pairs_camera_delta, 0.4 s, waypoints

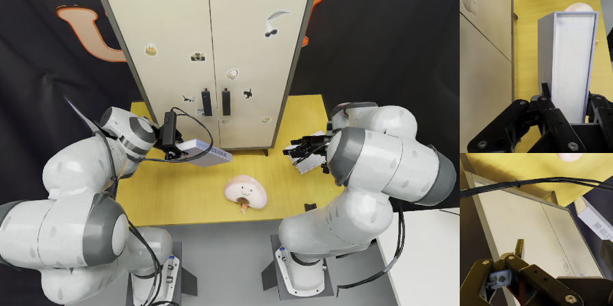R 241 -23 1127, -78 6 62, -53 46 -71, 85. L -180 -15 1070, 56 27 78, 1 94 -33, 35. Camera 1313, -1 -49 -87

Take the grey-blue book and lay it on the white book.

R: position x=-59 y=-12 z=-69 rotation rx=+11.0 ry=-5.4 rz=-20.9 grip=-9 | L: position x=+84 y=-5 z=-35 rotation rx=-5.2 ry=+5.0 rz=-6.0 grip=-35
